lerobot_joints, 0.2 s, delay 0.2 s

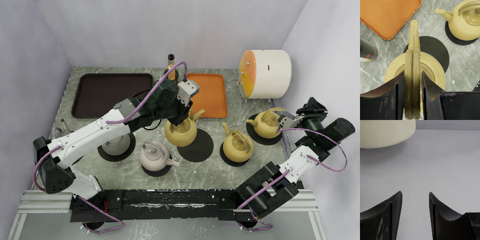R joints -56 64 43 9 -61 -100, 296 -512 289, 99 9 -9, 9 0 100, 34. L joints -56 86 86 -34 -1 -3, 251 -47 276, 50 -66 -56, -79 -62 2, 18. Camera -171 -6 925, 52 -3 -85, -1 -100 3
{"right_j1.pos": -55.9, "right_j2.pos": 64.3, "right_j3.pos": 43.4, "right_j4.pos": 8.8, "right_j5.pos": -61.0, "right_j6.pos": -100.4, "right_grip.pos": 39, "left_j1.pos": -56.0, "left_j2.pos": 86.3, "left_j3.pos": 85.8, "left_j4.pos": -33.7, "left_j5.pos": -1.2, "left_j6.pos": -2.6, "left_grip.pos": 21}

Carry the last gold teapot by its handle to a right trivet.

{"right_j1.pos": -55.9, "right_j2.pos": 64.3, "right_j3.pos": 43.4, "right_j4.pos": 8.8, "right_j5.pos": -61.0, "right_j6.pos": -100.4, "right_grip.pos": 39, "left_j1.pos": -62.5, "left_j2.pos": 94.1, "left_j3.pos": 81.7, "left_j4.pos": -19.7, "left_j5.pos": -13.6, "left_j6.pos": -8.7, "left_grip.pos": 0}
